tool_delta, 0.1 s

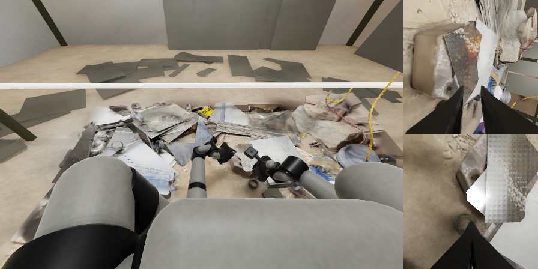R 259 592 335, -15 88 45, 73 -21 65, 0. L 173 602 439, 77 50 39, 44 -87 23, 22. Base. Camera 738, 0 72 69, 100 0 0

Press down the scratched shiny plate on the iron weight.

done
